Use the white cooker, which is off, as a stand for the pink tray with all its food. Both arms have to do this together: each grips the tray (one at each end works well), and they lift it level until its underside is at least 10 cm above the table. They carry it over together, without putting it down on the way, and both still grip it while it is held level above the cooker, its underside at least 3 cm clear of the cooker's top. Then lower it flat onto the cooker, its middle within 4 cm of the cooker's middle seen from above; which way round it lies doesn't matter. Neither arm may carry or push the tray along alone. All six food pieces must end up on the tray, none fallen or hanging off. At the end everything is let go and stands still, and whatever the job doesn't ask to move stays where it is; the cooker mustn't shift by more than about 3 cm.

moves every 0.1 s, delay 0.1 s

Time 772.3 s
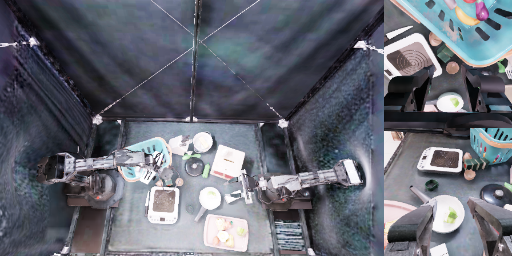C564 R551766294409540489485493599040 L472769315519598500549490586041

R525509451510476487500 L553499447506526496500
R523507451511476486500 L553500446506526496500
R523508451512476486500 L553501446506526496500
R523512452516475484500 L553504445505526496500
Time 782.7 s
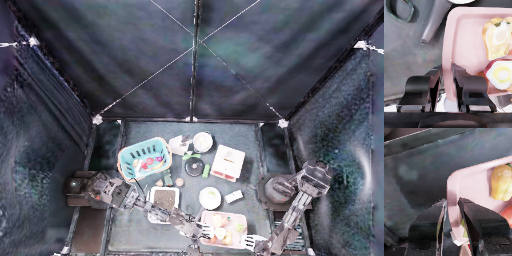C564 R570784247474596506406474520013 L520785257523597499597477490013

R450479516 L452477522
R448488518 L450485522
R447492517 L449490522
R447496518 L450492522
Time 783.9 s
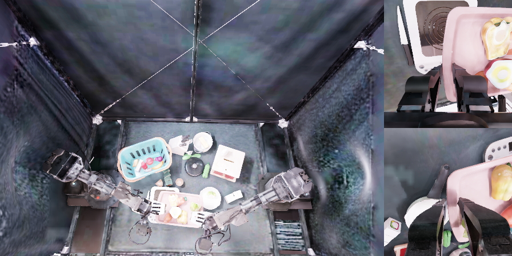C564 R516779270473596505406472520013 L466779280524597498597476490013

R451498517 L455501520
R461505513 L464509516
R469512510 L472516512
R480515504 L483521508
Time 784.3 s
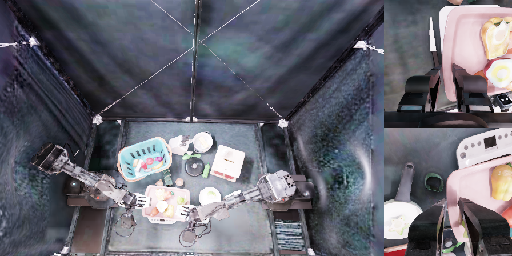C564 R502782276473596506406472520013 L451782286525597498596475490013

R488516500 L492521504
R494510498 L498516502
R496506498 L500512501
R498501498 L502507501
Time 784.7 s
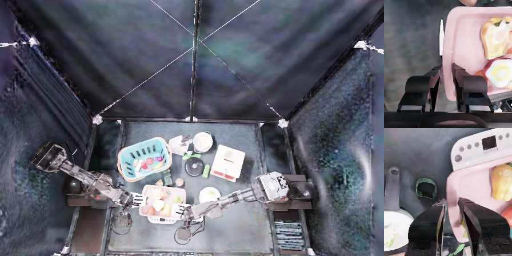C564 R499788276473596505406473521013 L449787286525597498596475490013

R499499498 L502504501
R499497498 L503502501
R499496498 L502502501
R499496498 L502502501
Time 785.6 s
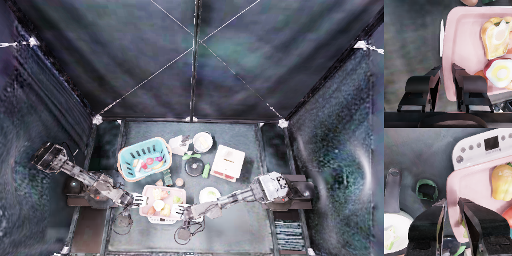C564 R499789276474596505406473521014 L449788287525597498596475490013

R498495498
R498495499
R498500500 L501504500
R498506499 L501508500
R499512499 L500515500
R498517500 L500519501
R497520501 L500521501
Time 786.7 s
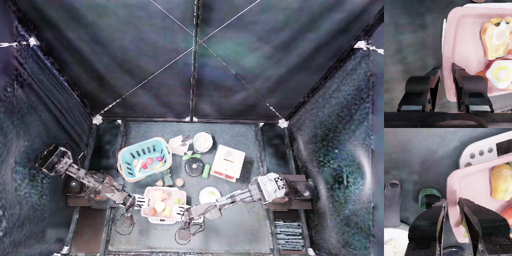C564 R500797276473596504406473522013 L450798286525597499596475489013

R496509502 L499508501
R496506502 L498507502
R497506501 L499505501
R497504502 L499503501
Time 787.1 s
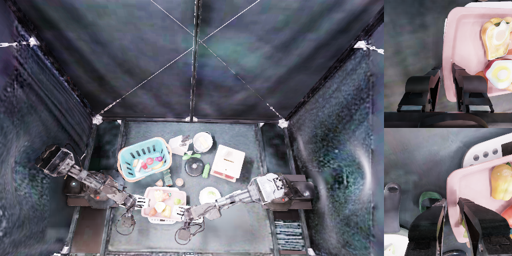C564 R500799275473596504406473522013 L449800286525597499596475489013

R497503501 L499502501
R497501502
R497502502 L499501501
R496501502
R497501502
R497501501
R497502501 L499501501
R497501502 L499501501
R496501502
R496500502 L498501501
R496501502
R497501502 L499501501
R497501502
R497501502 L498501501
R497501502501499501520 L498501501500500500521
R497501502501499501520 L499501501500500499521
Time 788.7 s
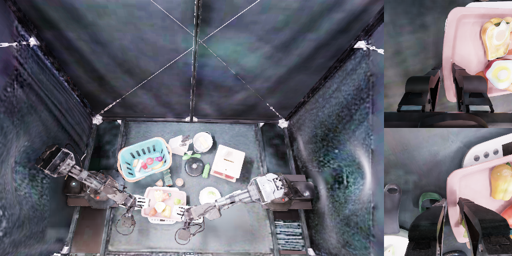C564 R499800275473596504406472522016 L450800286525597499596475489016

R498501502501499500516 L499500501499499499517
R502502501 L497501501
R502501500 L496500501
R502501501 L497500501
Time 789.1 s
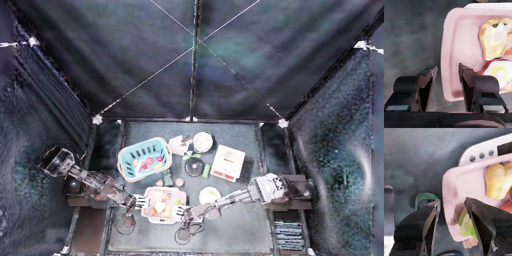C564 R498799276471596504406471521032 L450800287526597499596474490032

R502498501 L498496500
R501495500 L498494500
R502486500 L497486500
R502478499 L497479499
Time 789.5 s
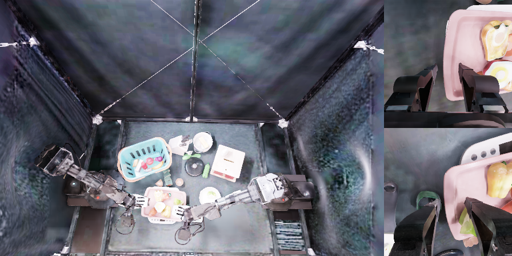C564 R499799276473596505406472521032 L449799287525597499596475491032

R503469498 L499470498
R503461497 L499466496
R503463497 L500467496
R503467497 L499471496
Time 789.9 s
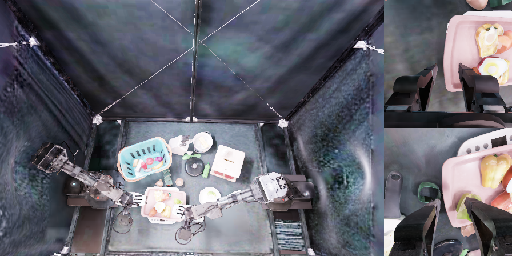C564 R500790277473596505406473521032 L447790288525597500597475492032

R502474497 L501478496
R501480496 L501483495
R501487496 L502489495
R501490496 L503492495
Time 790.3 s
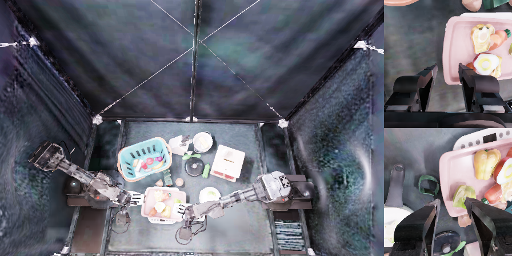C564 R501785277474596505406473521032 L446785288525597500597475492032

R501492496 L503495496
R501493496 L503495496
R500492496 L503494495
R501493496 L503495495
R500494496 L502496496
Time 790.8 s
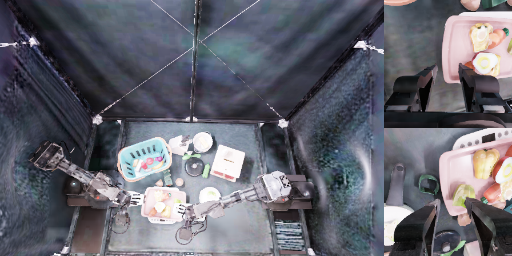C564 R501784276473596505406473521032 L447784288525597499596475491032

R500496497 L502498498
hold
hold
hold
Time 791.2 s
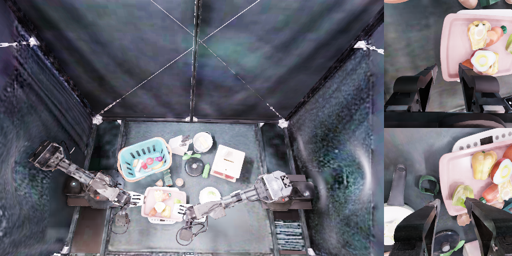C564 R501783276472596505406472521032 L447783287526597499596474491032

hold
hold
hold
hold
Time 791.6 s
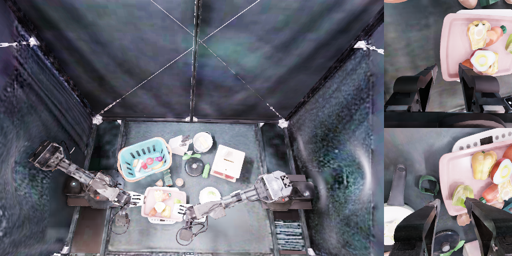C564 R501783276472596505406472521032 L447783287526597498596474491032

hold
hold
hold
hold
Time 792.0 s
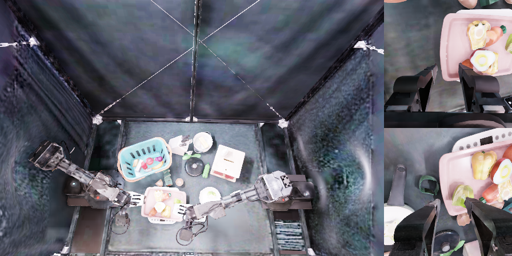C564 R501783276472596505406472521032 L447783287526597498596474491032

hold
hold
hold
hold
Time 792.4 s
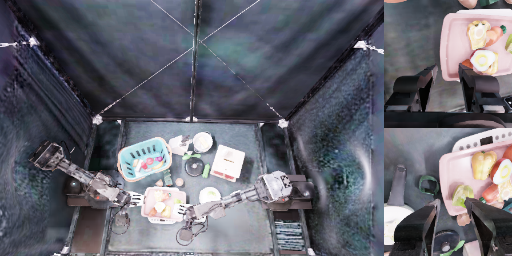C564 R501783276472596505406472521032 L447783287526597498596474491032

done
